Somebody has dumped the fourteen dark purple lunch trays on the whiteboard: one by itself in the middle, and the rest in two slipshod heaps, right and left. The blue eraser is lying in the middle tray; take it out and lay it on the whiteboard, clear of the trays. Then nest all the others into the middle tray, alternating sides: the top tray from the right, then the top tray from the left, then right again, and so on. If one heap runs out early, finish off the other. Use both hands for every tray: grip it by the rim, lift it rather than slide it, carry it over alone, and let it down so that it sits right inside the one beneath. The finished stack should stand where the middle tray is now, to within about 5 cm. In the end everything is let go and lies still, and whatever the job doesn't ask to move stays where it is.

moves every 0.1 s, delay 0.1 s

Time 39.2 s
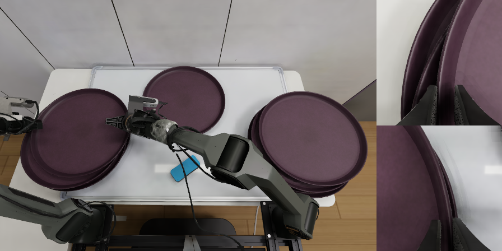C566 R446670326459582540591541509008 L362668327512586549599492490012

R501501499499500500493 L500501499500500500490
R501501499499500500493 L500501499500500500490
hold
hold
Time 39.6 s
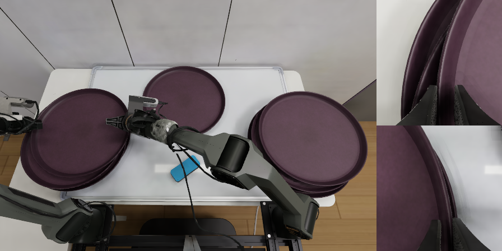C566 R446670326459582540591541509008 L362668327512586549599492490011

hold
hold
R501493499 L500493499
R501485499 L501486499
R505477501 L505477501
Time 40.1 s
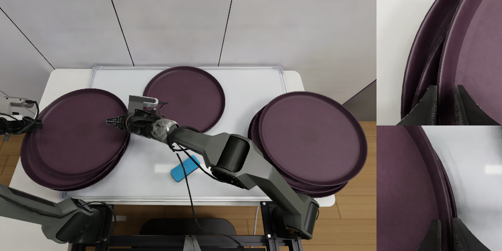C566 R446670326459582539591541509008 L362668326512586549599492490011

R510468503 L507469503
R522467510501502499493 L520468511501500500490
R533470517 L531469520
R548478524 L546476528
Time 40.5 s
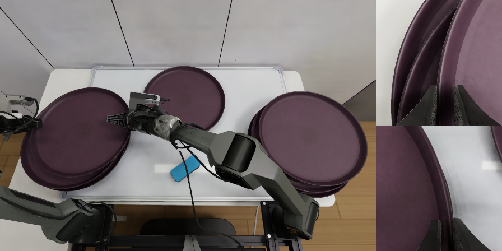C566 R450664326460584537591540509008 L366664326513588546599490490011

R556486527 L555483531503500500490
R560491530502502501493 L560486534503501500490
R561492531503502501493 L560486535503501501490
R561492530503503501493 L561485536504501501490
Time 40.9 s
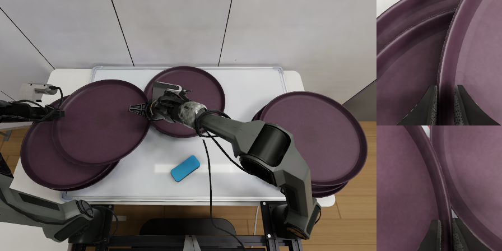C566 R469662333462585537592538507008 L386663335516588545599488488011

R561492530503503502493 L561485536504501501490
R561492529503503502493 L561485536504501501490
R561492529503503501493 L561485537504501501490
R561491530503503501493 L561484538504501501490
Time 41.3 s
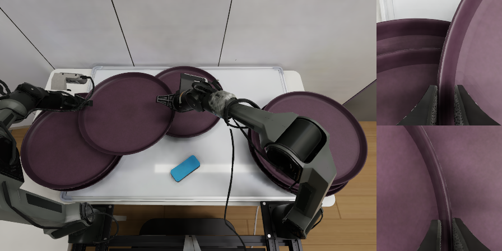C566 R493662342463585538592538504008 L409663346517588544598488486011

R562492530503503501493 L561484539505502501490
R562492530504503501493 L562484539505502501490
R563492530504503501493 L562484540505502501490
R562491530504503501493 L562483540505501500490
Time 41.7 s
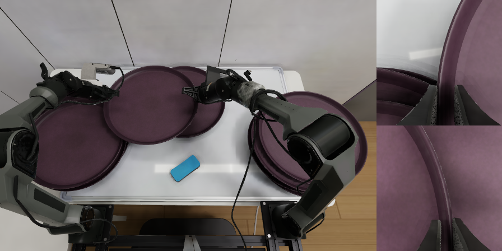C566 R514662350464585539593538502008 L431663356518588543598488483011

R562491531504503501493 L562483539506501500490
R556496527503502501493 L555489535505501500490
R549501523503502501493 L549495530505500500490
R534514517 L534507523504500500490
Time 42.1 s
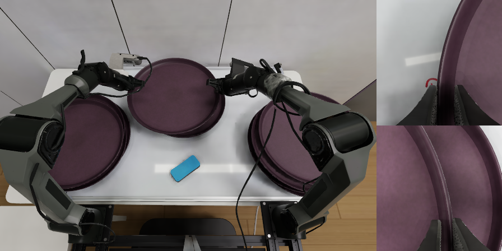C566 R532663358465584541592538501008 L448663365519588545598489482011

R523524513 L522517519504500500490
R512531511502502500493 L511525516504500500490
R505534510502502500493 L505528515505500500490
R501527509503501500493 L501521514506500500490
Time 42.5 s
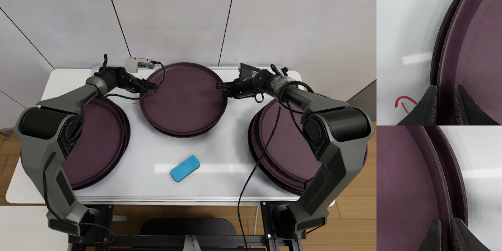C566 R539673359464585540592539500008 L456674368518588543598489481011

R501520508503501500493 L500513512506500500490
R502507508503502500493 L501500513506500500490
R502500506 L501494511505500500490
R501499504 L501494509503500499490
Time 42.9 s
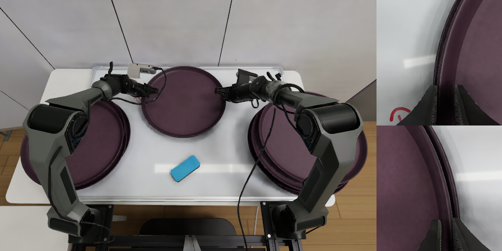C566 R539680360464584541592539501008 L455680369518588545598490481011

R502499504 L501494508503500499490
R502499504 L501494508503500500490
R502499504 L501494508503500500490
R501499504 L501494508503500500490
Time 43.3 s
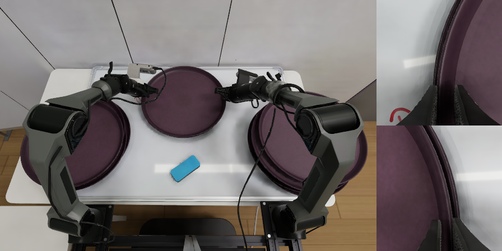C566 R539680361464584541592539501008 L456680369518587545598490481011

R501499503 L501495507
R501499503 L500495505
R501499502 L500495504
L500496503
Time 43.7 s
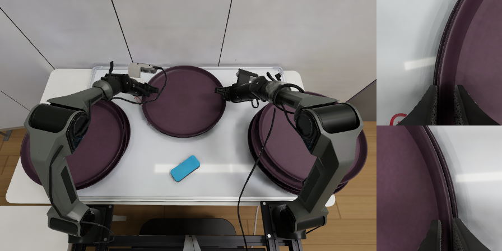C566 R539680361465584542592539500008 L456680370518587546598490480011

L500496502
L499496502
L500497502
L500497501
L500497501
L500497501
L500497501
L500498501
L500498501
L500498500
L500498500
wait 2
R500500500500500501520 L500499500500499500520
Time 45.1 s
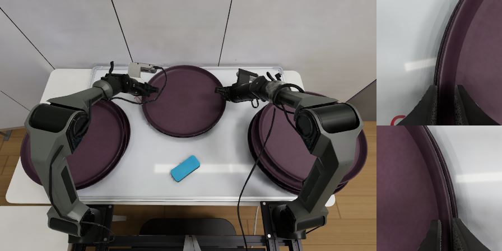C566 R539680361465584542592539500008 L456680370518587546598490480011

R500500501500500501520 L500499500500499500520
R499500500500499500514 L500499500500500500514
R497501497500497499500 L500506496
R497503496499497499500 L499510494497502502500
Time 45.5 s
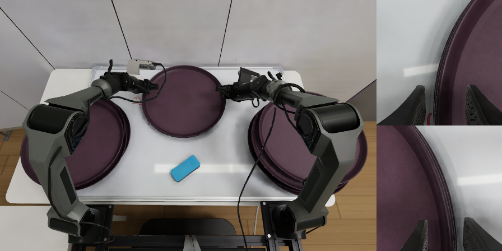C566 R540679363465583544592540497026 L456677372518585550598489482029

R497502496499497499500 L499509494497502501500
R498502496 L499509494497501501500
R498502496 L500508494497501501500
R499502497 L500508495
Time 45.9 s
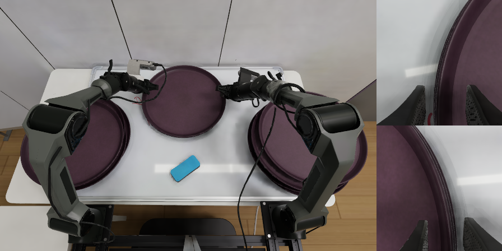C566 R540679363465583544592540498026 L456677372518585549598490480029

R499502497 L499506496
R499501498 L499504497
L500502498
hold
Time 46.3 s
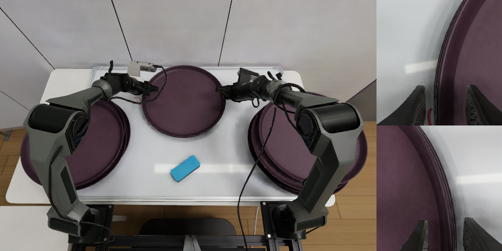C566 R540679362465583543592539499026 L456679371518586547598490480029

hold
hold
R500491499 L500490500
R501481498 L500481499
R502461498 L499460498
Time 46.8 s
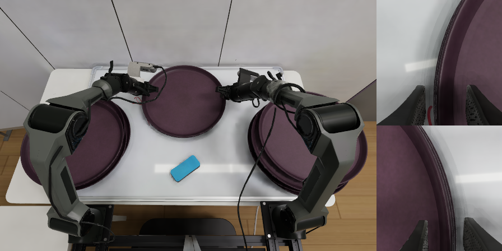C566 R540679361465584541592539499026 L456679370518587545598490481029

R502442498 L499439499502500498500
R507434496502502500500 L502429497503500497500
R512435494502502499500 L507429495503500497500
R527450486501502497500 L523444488502500495500
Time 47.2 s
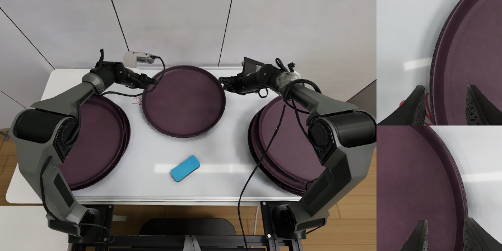C566 R540662360465584542592539499026 L456663369519587546597489480029

R540463480500502497500 L538457482501500494500
R557480473500503495500 L558473475501501493494
R567493467499502494500 L569483471501501491494
R572500464499502493500 L574489470501501490500
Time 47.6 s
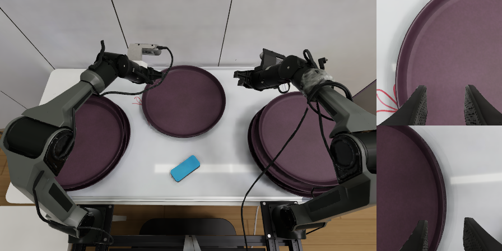C566 R554650354469585544594535498026 L469651363525586546596482480026

R572502464499502492500 L575492471501500488500
R571500464500502493500 L575491472502500487500
R570499464500502493500 L575491473503500487500
R570499464500502493500 L576492472503501487500
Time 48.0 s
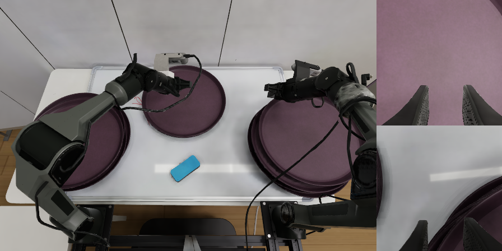C566 R579650342478588543596526495026 L493650352535583544594471480024

R569499464500502493500 L576494472502501487500
R569500464501502493500 L577493472502501487500
R568500464501501493500 L578491473502501486500
R568499464501501493500 L578489473502501486500
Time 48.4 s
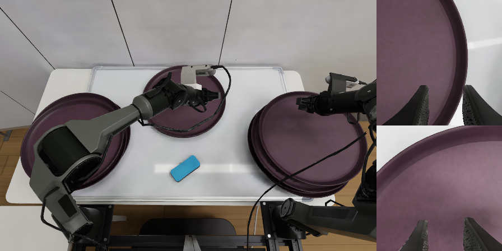C566 R604650330487589543598518492026 L518651341545578543590460479024

R568498464500501494500 L578489473502501487500
R569498465500501495500 L578490472502500489500
R570498467501501496500 L578490471502500490500
R565501469 L571497472501501492500
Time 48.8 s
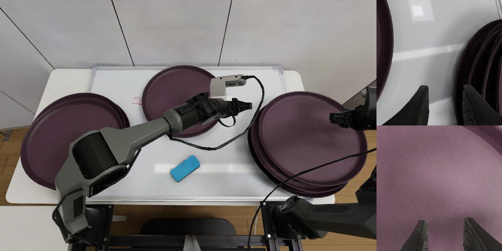C566 R627650317495590542599510490026 L543651331554572543584450479024

R559503472501500498500 L562505474501500495500
R542507480 L541512483
R528510487 L524516490
R514507495 L511508497
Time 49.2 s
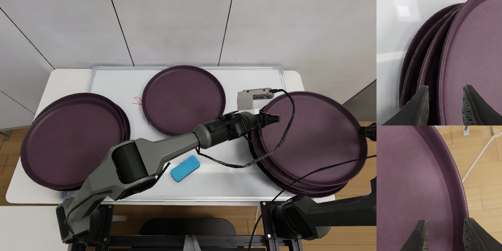C566 R646652308498591542599507490026 L562655323557570543582447478024

R507503499 L506499500
R503499502 L505492501502501497500
R502499502 L505489501502501497500
R501499502 L505490501502501497500
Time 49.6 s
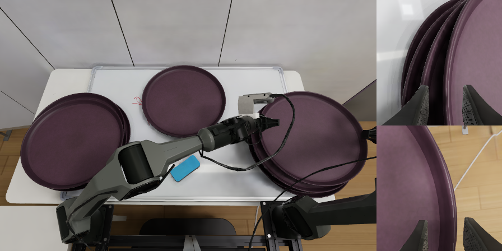C566 R648653307497591542599507491026 L562659323555571543583448480024

R501499502 L505490501502501497500
R501499502 L505490501502501497500
L504492500
L502494500
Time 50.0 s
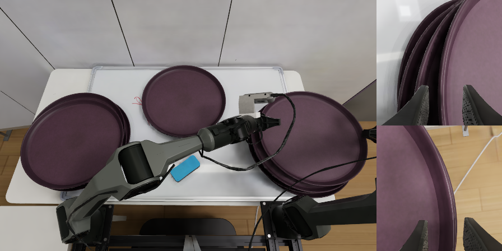C566 R649653307497590543599508490026 L563658323557570544582447479024

L501496500
L501497500
L501498499
hold
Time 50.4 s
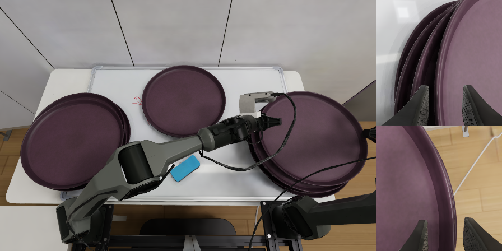C566 R649653307497590544599508490026 L564657323558569544581446478024

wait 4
R500506501 L502505501
R501510502 L504509502
R501512503 L505511503
R500511503 L504513502
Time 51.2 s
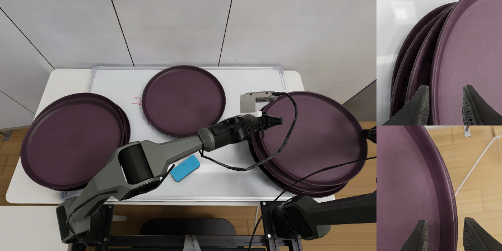C566 R649654307496590544599509491026 L565656323559568545581445477024

R500510503 L503515502
R500510503 L503515502
R500511503 L503515503
R500512503 L503515503
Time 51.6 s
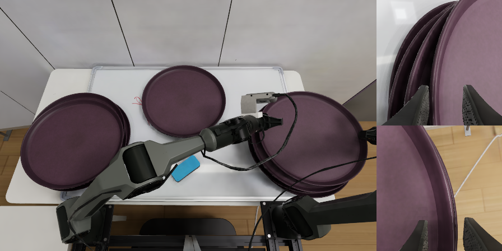C566 R649658308496590544599509490026 L566659324559568544581445477024

R500510503 L502514502
R499507503 L500511502
R499504503 L500509502
R499503502500500499493 L499508502499500501490
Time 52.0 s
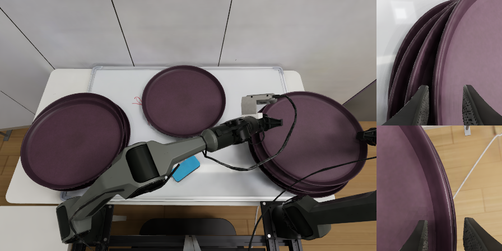C566 R649659308496590544599509490026 L566660324559568544581445477024

R499503502500500499493 L499508502499500501490
R499503502 L499508501499500501495
R499502502 L499507501
L499505501
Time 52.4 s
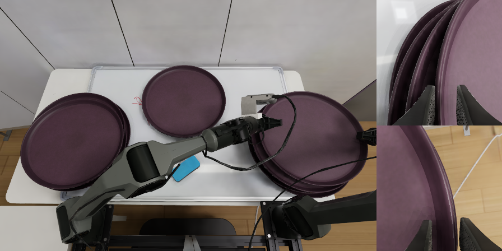C566 R649660308497590544599509490020 L566662324558568544581446478015

L499503501
R500500500500500500480 L499501501500500500486
R500500500500500500480 L499500501500500500486
R499500500500500500487
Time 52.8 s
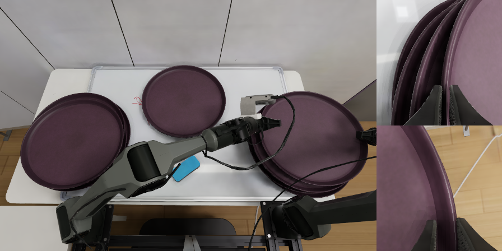C566 R649660309497590544599508490014 L566663325558569544581446478004

R500500499500500500487
R500500500500500500487
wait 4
R500492500 L500492499
R500485500 L500484499
R496477501 L496475501
R493470503500500501490 L492466503501500501497
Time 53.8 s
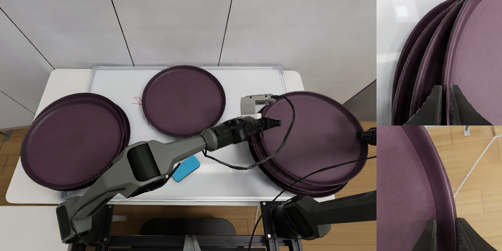C566 R649660308496590543599509490014 L566662324558569543581446478004

R480472510501500502490 L479463509502500503497
R468477516502501503490 L467465515503500504497
R453486523502501503490 L452474522503500504497
R443492526502501503490 L443483526502500503497
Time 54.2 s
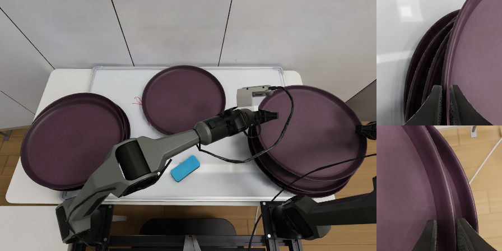C566 R642654312493590543599512491013 L559654327556571543583448478004

R438494529 L439489529
R437493531 L439491531
R438492531503502500490 L439491531503501499497
R439492530502503499490 L440491531503501499497
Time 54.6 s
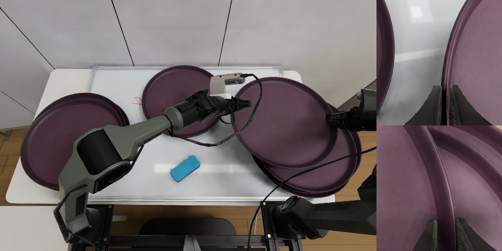C566 R620654321491590543599514492013 L537653337553573544584451478004

R442492528502503499490 L442492529
R445492528502503499490 L444492528
R446491528503503499490 L445491528
R446491529503503499490 L445490529503501499497
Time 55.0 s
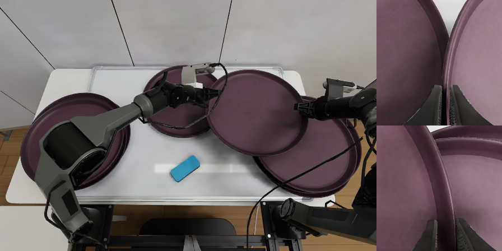C566 R596654331491590543599514492013 L514653348553573543584451478005

R443490530503503500490 L443490529503501499497
R441490531503503500490 L441490529
R440491533503503500490 L440490529
R439492534503503500490 L440490529502501499497
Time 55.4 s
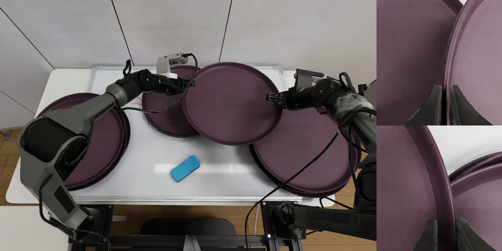C566 R578653338491590543599514491013 L496653356554573543584452477005

R439491534503503500490 L439490528
R439491534503503500490 L440490529502501499497
R444493533503503500490 L444492529
R448495530502503500490 L448495526
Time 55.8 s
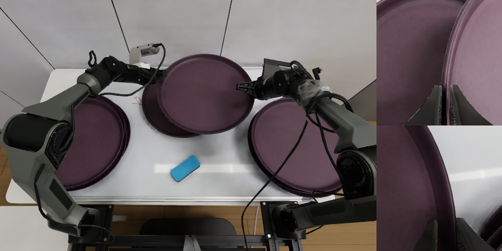C566 R556653348491589544599514491013 L473652366553572544585452477005

R458505524501503500490 L458505521500502498497
R467514520501503500490 L467514517
R481529515501503500490 L481529511
R489540513501503500490 L490539508
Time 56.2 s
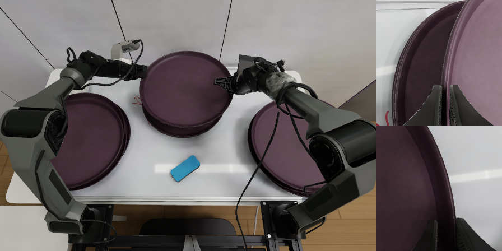C566 R541658355491590544599514491013 L458658373553573543585452477005

R496543510502503500490 L498541505
R500543508502503500490 L502541503
R503533506502503500490 L505530501
R503523507502502500490 L505520501
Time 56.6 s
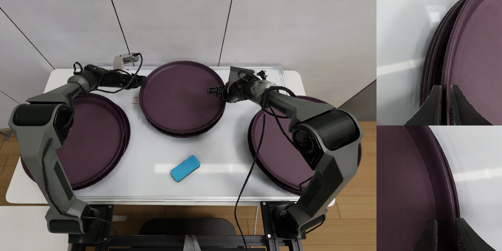C566 R538674356492590543599513490013 L455674374554573543584452476005

R503510506502502501490 L505506501
R504501506502502501490 L506498501
R504498505 L506495500
R504497505 L506496499
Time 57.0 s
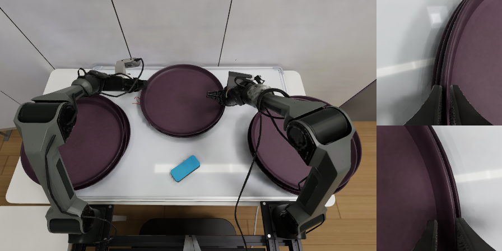C566 R538678356492589544599514491013 L455678374553572544584452476005

R505497505 L506496499
R504497505 L506495499
R504497504 L505496500
R504498503 L504496500
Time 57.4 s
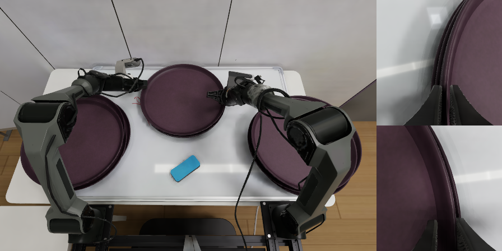C566 R538678356492589544599514491013 L455678374554572544584452476005

R503498503 L504497500
R503498503 L504497500
R503498502 L503497499
R502498502 L503497499
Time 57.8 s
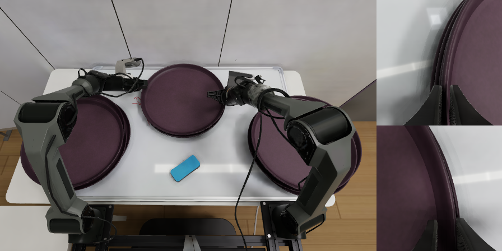C566 R538678357492589545599513491013 L455678375554572545584452476005

R502499501 L502498499
L502498499
L502498499
L501499499
L501499499
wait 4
